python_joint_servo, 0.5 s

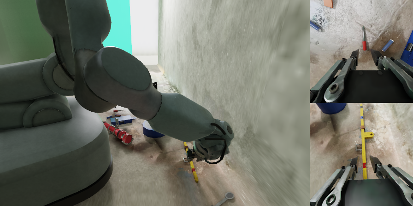R joints -67 48 15 67 -1 2 -51, 358 -332 48, 28 49 -82, 87 -50 0, 34. L joints -11 -25 117 -84 -108 11 -7, 264 475 54, 9 0 -100, -8 -100 -1, 36. Camera -104 -749 558, 49 79 -36, 85 -52 0
right.servo_j([-1.174, 0.838, 0.267, 1.164, -0.019, 0.031, -0.897])
right.gripper.move(0.034)
left.servo_j([-0.192, -0.437, 2.040, -1.460, -1.880, 0.191, -0.117])
left.gripper.move(0.036)

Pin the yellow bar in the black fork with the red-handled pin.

left.servo_j([-0.153, -0.473, 2.031, -1.423, -1.924, 0.174, -0.111])
